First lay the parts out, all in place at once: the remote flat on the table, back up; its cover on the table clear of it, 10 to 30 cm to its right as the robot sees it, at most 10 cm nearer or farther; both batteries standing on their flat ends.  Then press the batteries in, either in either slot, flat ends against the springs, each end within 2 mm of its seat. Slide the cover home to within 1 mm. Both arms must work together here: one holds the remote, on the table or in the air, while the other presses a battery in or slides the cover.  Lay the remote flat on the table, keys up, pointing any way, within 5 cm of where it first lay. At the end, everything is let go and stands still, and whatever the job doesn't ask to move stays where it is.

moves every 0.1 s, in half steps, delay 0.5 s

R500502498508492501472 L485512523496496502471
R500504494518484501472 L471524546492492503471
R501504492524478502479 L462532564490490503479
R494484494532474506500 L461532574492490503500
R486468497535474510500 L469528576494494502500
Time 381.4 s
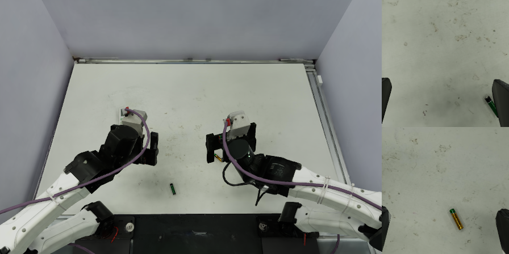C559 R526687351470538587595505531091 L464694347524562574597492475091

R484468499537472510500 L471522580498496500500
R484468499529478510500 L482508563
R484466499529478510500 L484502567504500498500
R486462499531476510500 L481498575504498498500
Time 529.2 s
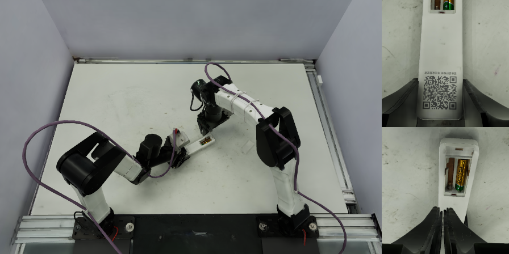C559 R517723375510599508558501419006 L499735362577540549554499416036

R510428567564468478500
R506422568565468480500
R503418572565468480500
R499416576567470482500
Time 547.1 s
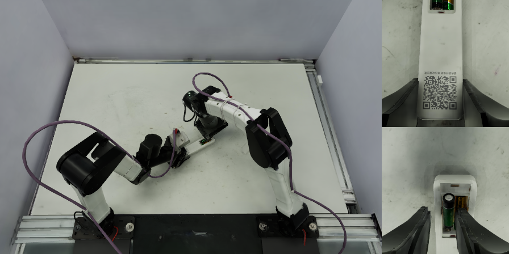C559 R518732376525596515552500415020 L499735362577540549554499416036

R556488510505498478500
R550496503503498482500
R544504501501498484500
R538504502501498486500
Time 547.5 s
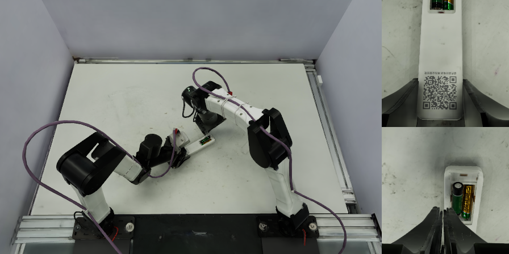C559 R518727378526595518552502415000 L499735362577540549554499416036

R529496510505498490500
R527498510505498490500
R528504506503498490500
R526506506503498490500
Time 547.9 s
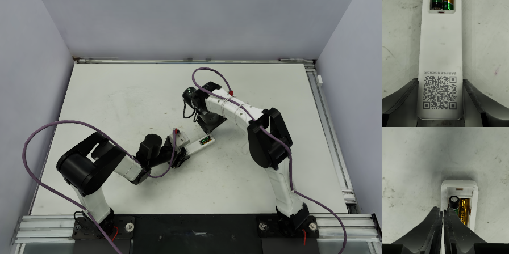C559 R521729378531593519552499415000 L499735362577540549554499416036

R526504506503498490500
R526502504503498490500
R528498506503498490500
R528496506503498490500
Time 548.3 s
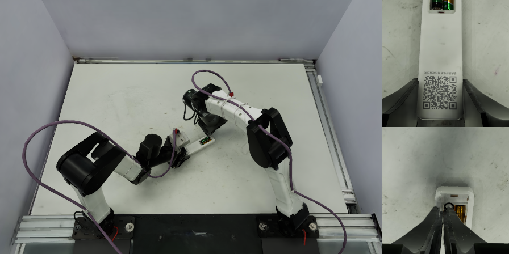C559 R522730378532593519552500415000 L499735362577540549554499416036

R528494506501498490500
R528492506501498490500
R524492504501498492500
R522492501499498492500
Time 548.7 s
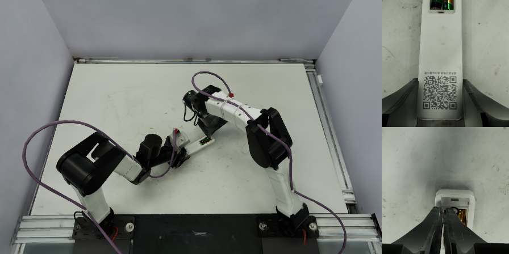C559 R521731378531593520552500415000 L499735362577540549554499416036

R516494499
R510494495
R504494496
R500494498
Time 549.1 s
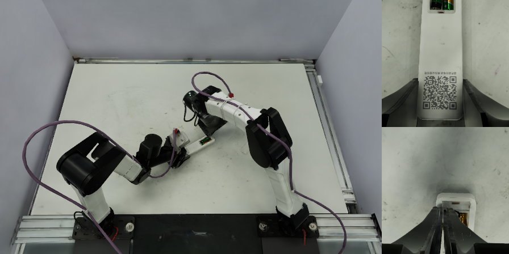C559 R522732379533592521553501415000 L499735362577540549554499416036

R498494500
R496496502
R494496502
R494496504
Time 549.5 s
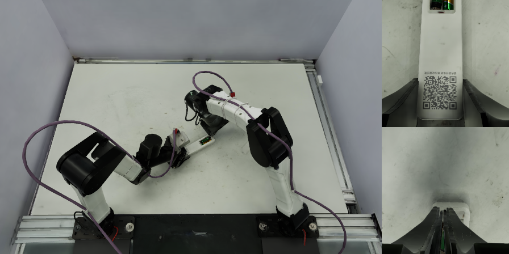C559 R525731379536591520553498415000 L499735362577540549554499416036

R494496504
R494496504
R496496504
R496496502
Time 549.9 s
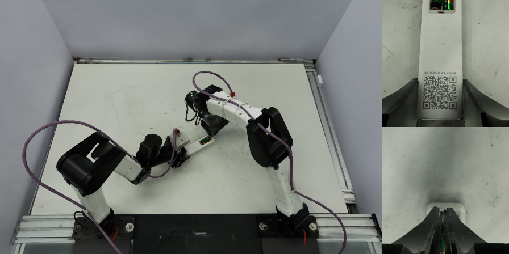C559 R525731379536591520554497416000 L499735362577540549554499416036

R496498502
R496498502
R490500497
R485502491
R481504489
R479506487
R477508485
R477510483
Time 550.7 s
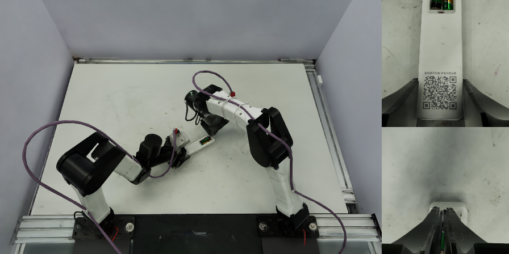C559 R525731379536591520554498416000 L499735362577540549554499416036

R479514481
R481516483
R487518483
R491520485
R495520488
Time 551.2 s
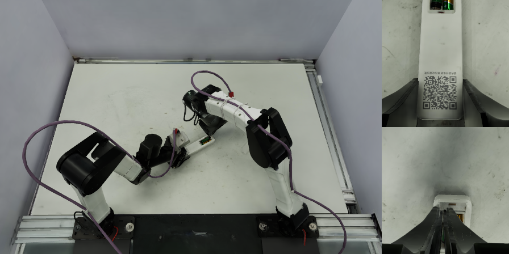C559 R523730379535591522554499416000 L499735362577540549554499416036

R497520488
R497520488
R497520488
R497520488
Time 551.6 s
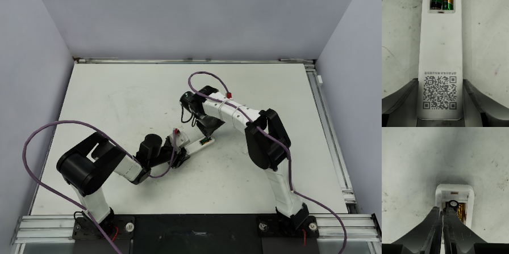C559 R521730378534591522554501416000 L499735362577540549554499416036

R497516490
R498510494
R500508494
R502508494
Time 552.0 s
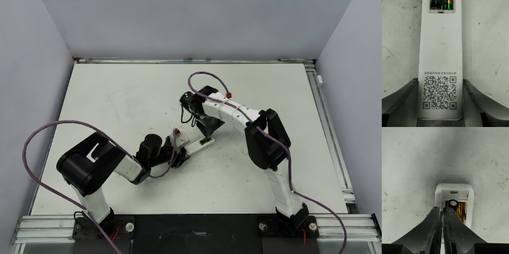C559 R521730378534591522553500415000 L499735362577540549554499416036

R502506494
R502506494
R502506494
R502506494
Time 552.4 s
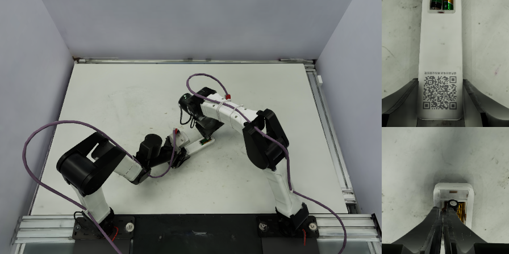C559 R520731377535591522553500415000 L499735362577540549554499416036

R502504494
R502504494
R502504494
R502504494
R502504494
R502504494
R502508496
R502512496
R502516496
R504520496
R504516496
R504516496
R504516496
R504516496
R504516496
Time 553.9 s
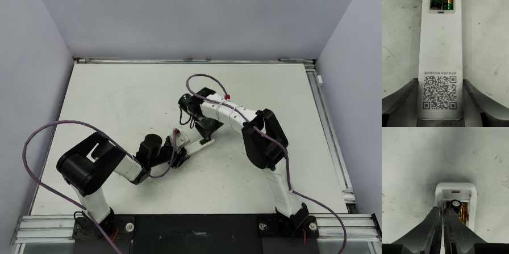C559 R519732377534591521552500415000 L499735362577540549554499416036

R504516496
R504516496
R504516496
R504516496
R504516496
R504516496
R504516496
R504516496
R514508501
R524500505
R528498508
R529496510
R522498503
R516500499
R514500499
R510500495
R504500492
R502500492
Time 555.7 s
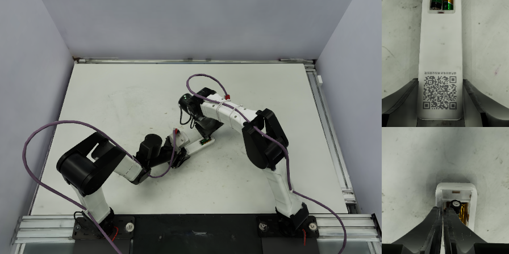C559 R519732377534592521553500415000 L499735362577540549554499416036

R506500494
R506500494
R506500494
R506500494
R506500494
R506500494
R506500494
R506500494
R506500494
R506500494
R506500494
R506500494
R506500494
R506504494
R504508494
R504512494
R504516496
R504516496
R504516496
R504516496
R504516496
R504516496
R504516494
R504516496
R504516496
R504516496
R504516496
R504516496
R504516496
R504516494
R520512503491502511500
R533508512482502525500
R547504521474502538500
R555498523467498546500
R555466523476498535500
R541432523486496525500
R505408508497494514500
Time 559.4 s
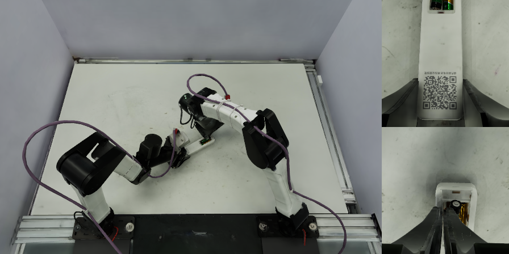C559 R519732377532592521553501415000 L499735362577540549554499416036

R468392498505494514500
R446416491509494515500
R449446485509498513500
R455464489509502513500
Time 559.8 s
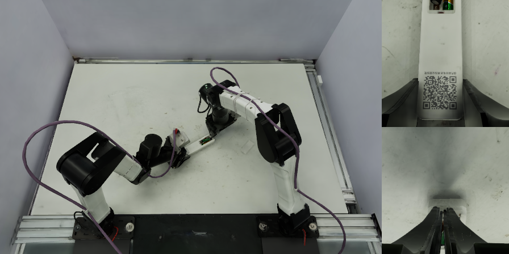C559 R529733379513599500550494414000 L499735362577540549554499416036

R468466504513506513500
R479474515513508513500
R486480525515508513500
R486480533517506513500
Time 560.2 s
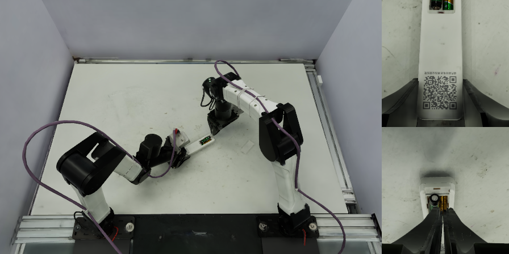C559 R524726375509599496555491417000 L499735362577540549554499416036

R486480537519506513500
R485480541521506515500
R487484541519506513500
R487486541519506513500
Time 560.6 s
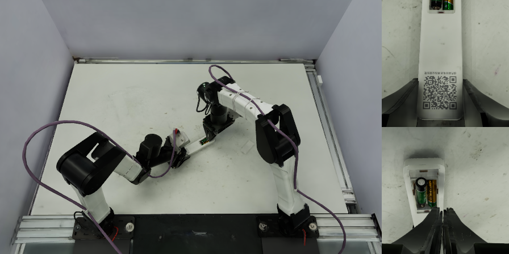C559 R521728370508599491555488417000 L499735362577540549554499416036

R485478543521506513500
R487476541521506511500
R489472541521506511500
R489468543521506511500
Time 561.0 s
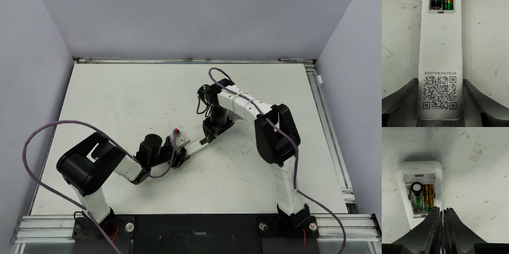C559 R521731369507599490555488417000 L499735362577540549554499416036

R489466543521506509500
R489466541521506509500
R491466540519504509500
R494466534518504507500
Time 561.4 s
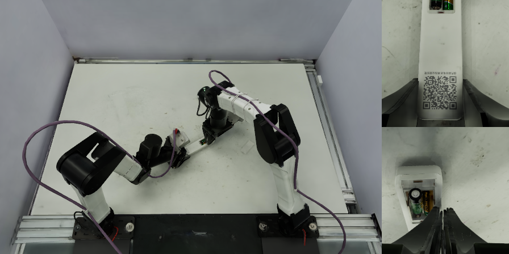C559 R520732369505599490555489417000 L499735362577540549554499416036

R498468526514504505500
R499474518510502503500
R497486510
R500498504
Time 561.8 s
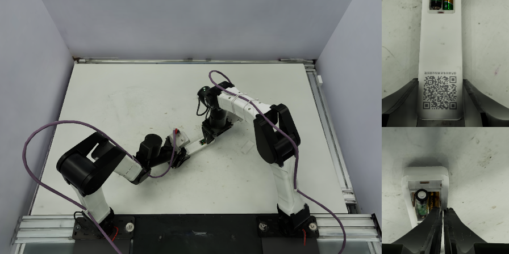C559 R519732371504600492555491417000 L499735362577540549554499416036

R502504500
R502504498
R500504498
R500504496
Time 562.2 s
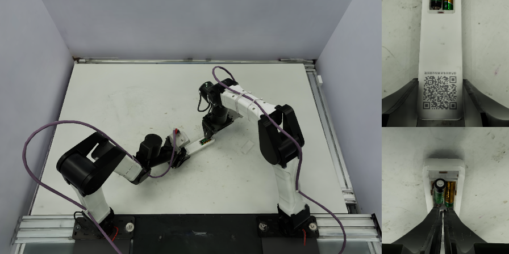C559 R519728374500600498554499416000 L499735362577540549554499416036

R500504496
R500506496
R500506496
R500504496
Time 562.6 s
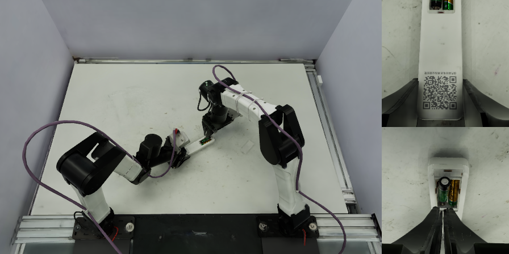C559 R519728375500600500554500416000 L499735362577540549554499416036

R500504496
R512502503507500486500
R521500509514500473500
R531496516523502459500
R535492516527500454500
R537500514527500450500
R543508513525502445500
R533518510519502459500
R524526505512502471500
R516538497503502480500
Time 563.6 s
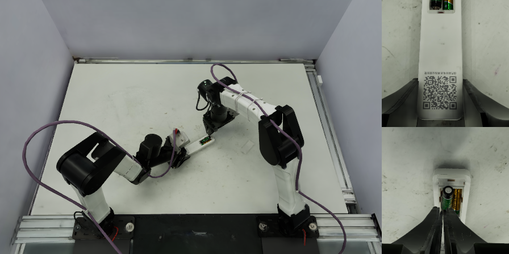C559 R521726378512599509553501415000 L499735362577540549554499416036

R512540493499502484500
R507544488497500488500
R501548484495500490500
R499548482495498490500
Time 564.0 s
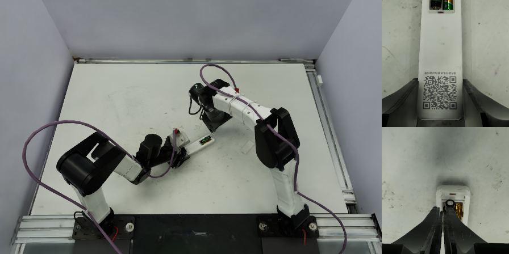C559 R524725380528594520553502415000 L499735362577540549554499416036

R499544486497498492500
R503540488497498492500
R505534490497498492500
R504530492497500492500
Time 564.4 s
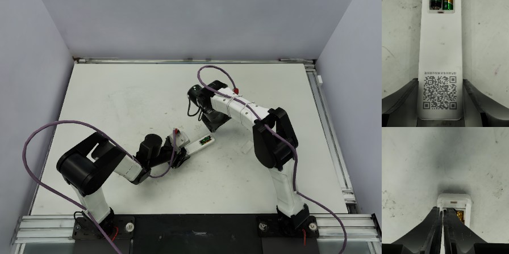C559 R525726380532592522552502415000 L499735362577540549554499416036

R506530492497500492500
R506530492497500492500
R504528492497498492500
R502518492498498494500
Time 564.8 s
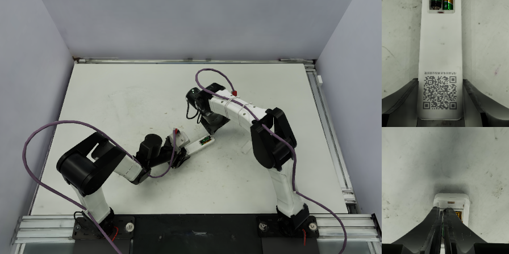C559 R524728379532592521552502415000 L499735362577540549554499416036

R500508496
hold
hold
hold
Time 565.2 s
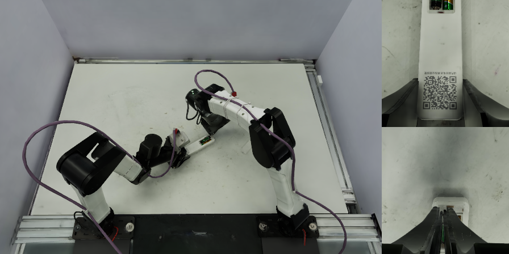C559 R525731379534592520552499415000 L499735362577540549554499416036

hold
hold
hold
hold
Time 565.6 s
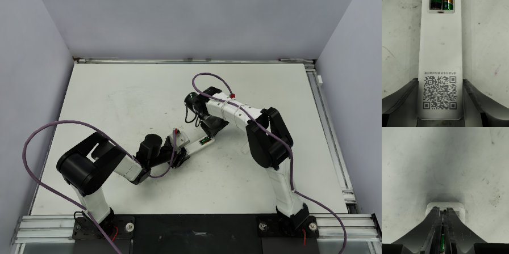C559 R525732378536591520553498415000 L499735362577540549554499416036

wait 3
R494496498
R488496493
R485496491
R481496489
R477498485
R473498482
R475498482494498504500
R475500482494498506500
R477500483492498505500
R477500483492498507500
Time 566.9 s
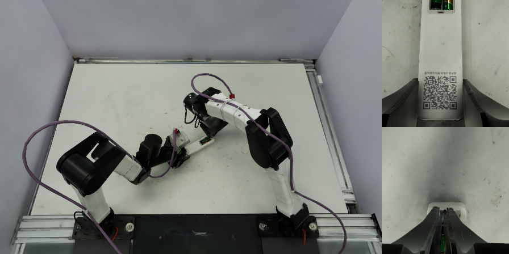C559 R525732378537590522552500415000 L499735362577540549554499416036

R477500481492498505500
R477500483492498505500
R477500483492498505500
R481504485492498505500
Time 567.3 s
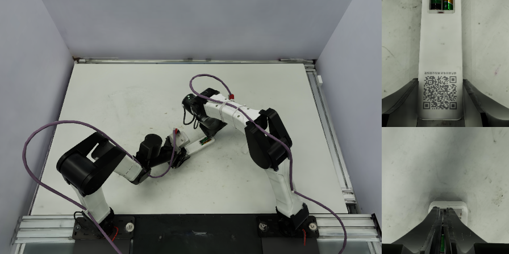C559 R524732378538589524552500414000 L499735362577540549554499416036

R485510485492498505500
R489512487492500505500
R487512489494500506500
R487512489494500506500
R489510491494500506500
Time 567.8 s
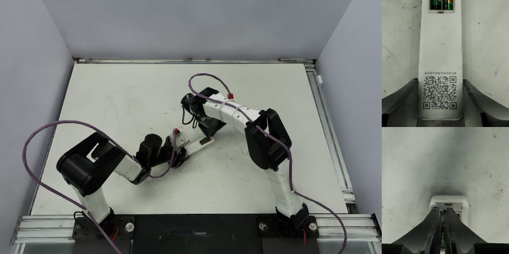C559 R523730378538589524552500415000 L499735362577540549554499416036

R489510491494500506500
R489510491494500506500
R489510491494500506500
R489510491494500506500
R489510491494500506500
R489510491496500506500
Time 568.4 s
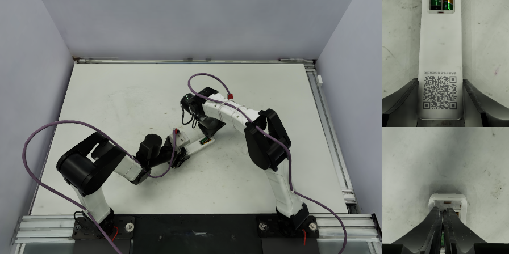C559 R523730378538589523552500415000 L499735362577540549554499416036

R489510491496500506500
R489516491496500506500
R489520491496500506500
R491526491496500506500
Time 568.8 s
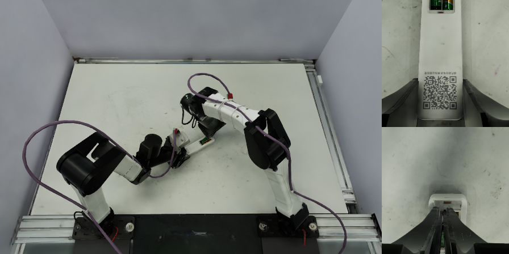C559 R523730378539589523552499415000 L499735362577540549554499416036

R491530491496500506500
R491530491494500506500
R491528489494498506500
R489526489494498506500
R489524489496498506500
R489524489496498506500
R489524489496498506500
R487522491496498508500
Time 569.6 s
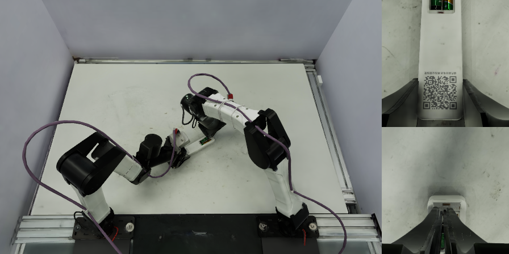C559 R524731378539589522552499415000 L499735362577540549554499416036

R485520491496498508500
R485520491496498508500
R485520491496498508500
R485518491496498508500
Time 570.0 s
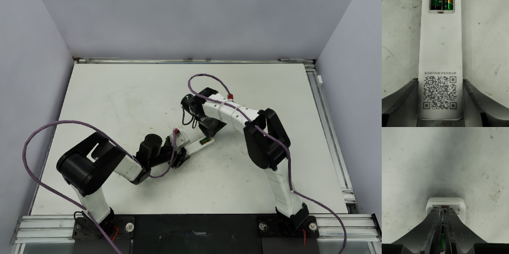C559 R524732378539589522552498414000 L499735362577540549554499416036

R485520491496498508500
R485518491496498508500
R485518491496498508500
R485518491496498508500
R485518491496498508500
R488522493496498508500
R490524495496498508500
R494520498496498508500
R498514500496498508500
R500510504496498508500
R504506506496498508500
R507502508498498508500
R511498511498498506500
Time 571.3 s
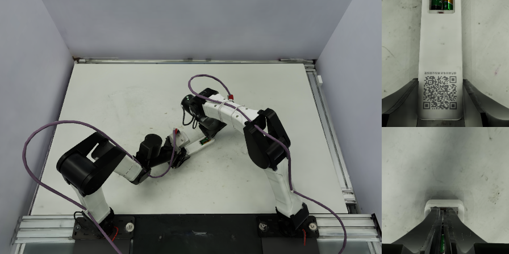C559 R524732377540589522552498414000 L499735362577540549554499416036

R513492513
R513486513
R511486515
R511486515
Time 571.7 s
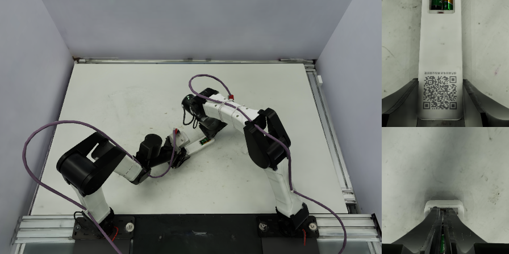C559 R524732378538590521551498414000 L499735362577540549554499416036

R511486515
R511486515
R511486515
R511486515
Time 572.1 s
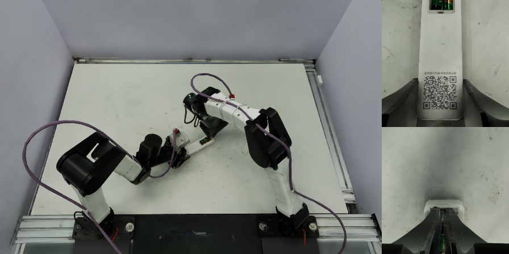C559 R524732378537591519552497414000 L499735362577540549554499416036

R511488513
R509488513506498498500
R509488511506500498500
R507488510506500498500
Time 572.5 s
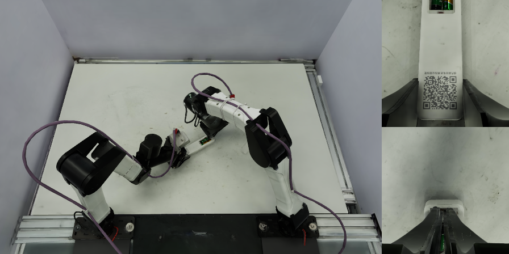C559 R524732378536592518552497415000 L499735362577540549554499416036

R507488508506502498500
R508488506506502498500
R508490504
R510492503
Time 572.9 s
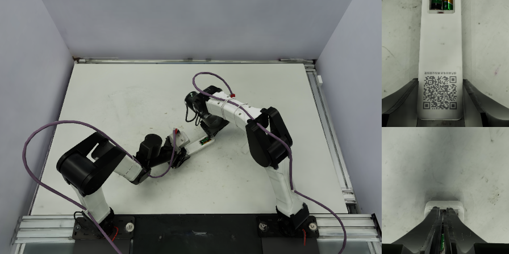C559 R525732378535592518553496415000 L499735362577540549554499416036

R510496501
R510500501
R510502501
R510500503
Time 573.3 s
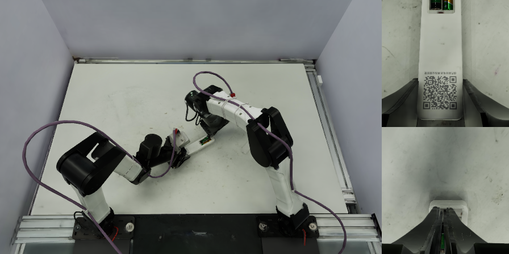C559 R524732379534592519553498415000 L499735362577540549554499416036

R508500502
R508500501
R506500500
R504502498
hold
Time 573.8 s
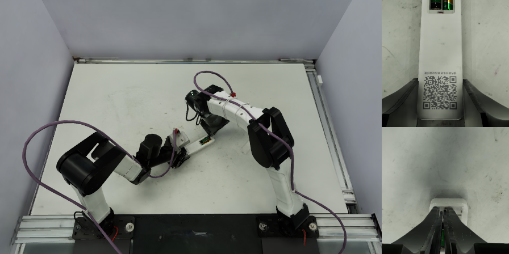C559 R524731379534592520553499415000 L499735362577540549554499416036

hold
hold
hold
R498504494
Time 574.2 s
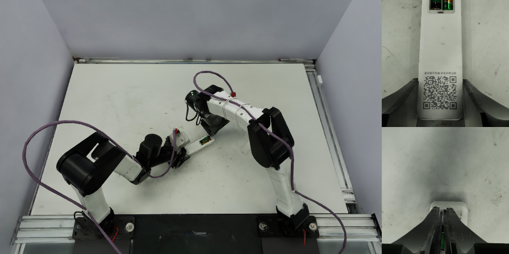C559 R525731379535591521553499415000 L499735362577540549554499416036

R495506492
R491508491
R485508489
R481508487
R479508485
R479508485
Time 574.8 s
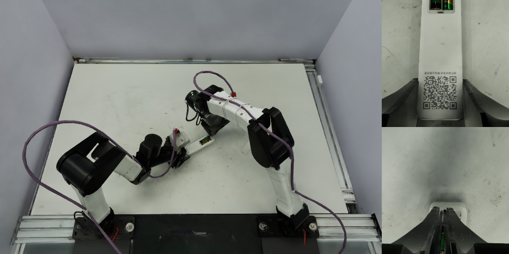C559 R525731379535591520552499415000 L499735362577540549554499416036

R477510487
R477510487
R477510489
R477512489496496504500
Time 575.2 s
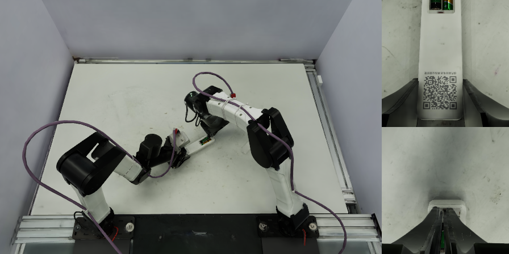C559 R524731378536591521552499415000 L499735362577540549554499416036

R477512491496496504500
R477512491496496504500
R477512491496496504500
R477512491496496506500
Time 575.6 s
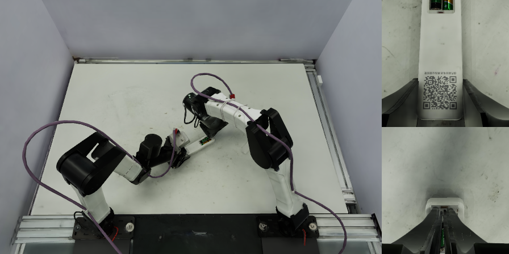C559 R524731378537590522551499414000 L499735362577540549554499416036

R478512493494498506500
R480512493494498506500
R482512493496498506500
R487514491494498504500
R487512491496498506500
